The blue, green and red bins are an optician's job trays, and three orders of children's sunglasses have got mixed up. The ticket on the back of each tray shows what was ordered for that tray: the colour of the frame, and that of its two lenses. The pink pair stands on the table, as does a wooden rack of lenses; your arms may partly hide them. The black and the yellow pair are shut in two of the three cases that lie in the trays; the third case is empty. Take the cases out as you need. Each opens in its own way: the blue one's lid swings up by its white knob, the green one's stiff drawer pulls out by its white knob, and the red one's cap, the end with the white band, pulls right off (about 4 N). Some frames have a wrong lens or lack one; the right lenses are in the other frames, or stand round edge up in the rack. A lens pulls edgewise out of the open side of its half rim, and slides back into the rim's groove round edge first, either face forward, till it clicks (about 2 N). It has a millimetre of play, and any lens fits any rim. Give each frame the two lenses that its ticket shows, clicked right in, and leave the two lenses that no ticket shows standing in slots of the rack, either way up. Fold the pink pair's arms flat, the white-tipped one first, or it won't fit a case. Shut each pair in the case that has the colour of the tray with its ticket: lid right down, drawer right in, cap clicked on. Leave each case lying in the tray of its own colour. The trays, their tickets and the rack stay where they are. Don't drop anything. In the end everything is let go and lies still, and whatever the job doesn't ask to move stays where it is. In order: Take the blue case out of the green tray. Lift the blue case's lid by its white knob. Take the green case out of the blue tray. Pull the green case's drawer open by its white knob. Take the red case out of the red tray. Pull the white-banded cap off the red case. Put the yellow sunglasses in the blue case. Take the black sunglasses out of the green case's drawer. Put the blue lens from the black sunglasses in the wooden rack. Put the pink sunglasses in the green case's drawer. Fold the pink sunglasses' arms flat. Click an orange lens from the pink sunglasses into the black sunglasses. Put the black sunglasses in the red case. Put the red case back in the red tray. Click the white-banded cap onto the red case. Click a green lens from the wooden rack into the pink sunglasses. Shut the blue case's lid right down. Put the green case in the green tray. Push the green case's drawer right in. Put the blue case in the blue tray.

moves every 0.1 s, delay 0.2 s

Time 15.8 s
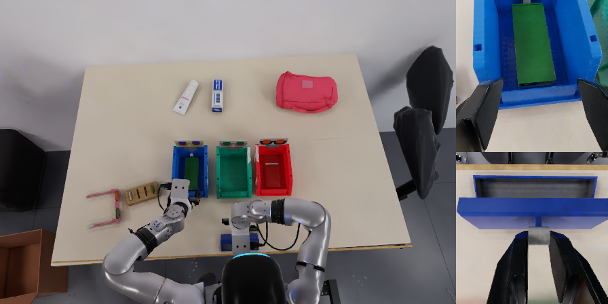C566 R510747289501598481400500497015e552689290 L466740323510567574599497490062e436687261

R498504513e492497501
R499504511e493496501
R500502506
R499503503
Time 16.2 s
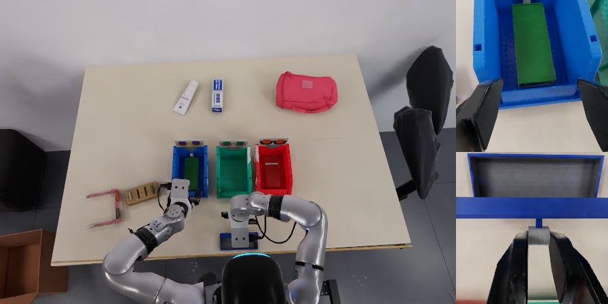C566 R509749295500598481400500497015e550690290 L466740323510567574599497490062e436687261

R499504503
R499505504
R499506505
R499503504
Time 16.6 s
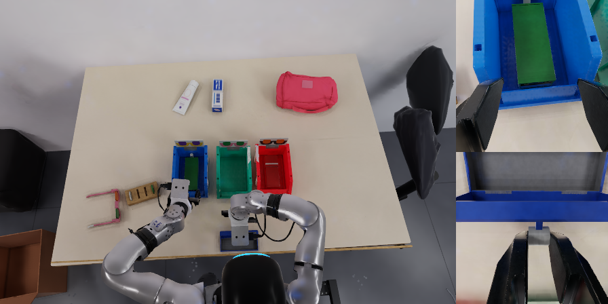C566 R509751295500598480400500498015e549690290 L466740323510567574599497490062e436687261

R499501503
R499499502
R499499502
R499498502
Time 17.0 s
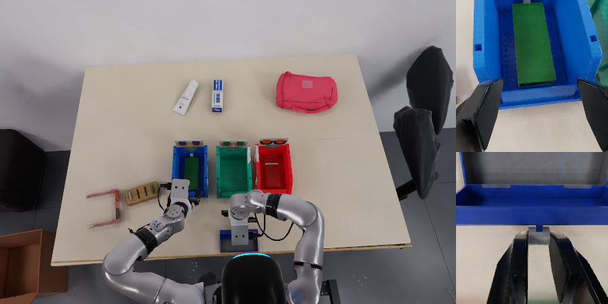C566 R509752296500598480400500498015e549691290 L466740323510567574599497490062e436687261

R499498502
R499498502
R499499502
R499499501
hold
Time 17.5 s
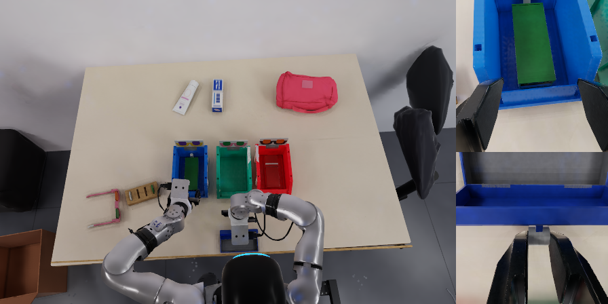C566 R509752296500598480400500497015e549691290 L466740323510567574599497490062e436687261

hold
R499499501500500500514
R500499501499500500512
R500499500499500500509
hold
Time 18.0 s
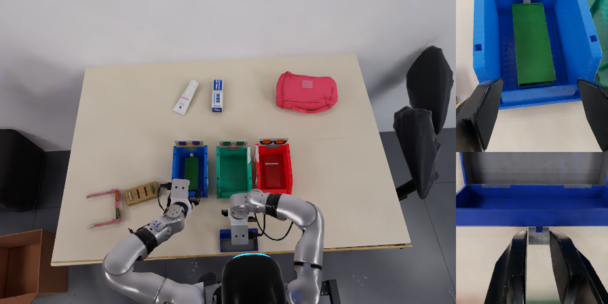C566 R509752296501598480400500497026e549691290 L466740323510567574599497490062e436687261

hold
hold
hold
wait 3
L499500500e500500500
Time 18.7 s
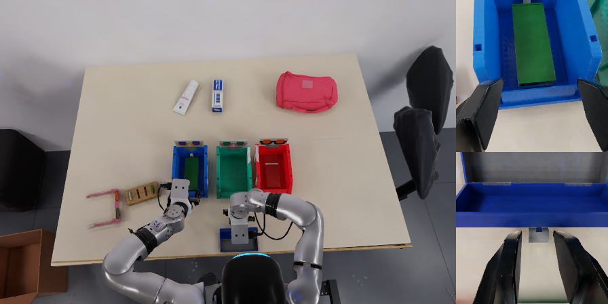C566 R509752296501598480400500497026e548691290 L466740323510567574599497490062e436687261

L495498500501500502500e499498499
L490495501501499504500e499495497
L485493500501499507500e498493496
L481491500501499509500e498491494
L475489498502498511500e497489491
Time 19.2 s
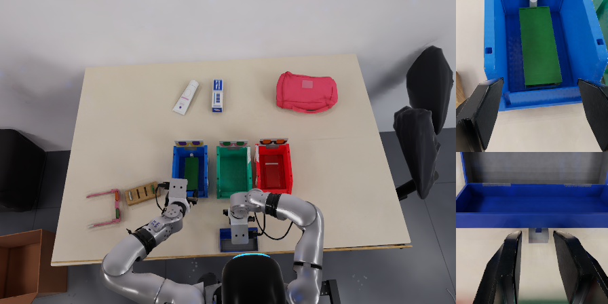C566 R509752296500598480400500497026e548691290 L463738324506566575600500492062e435686260

L471487497502497512500e497488489
L467487495501495512500e496489487
L463487492500494512500e496490485
L461486490500492512500e495492482
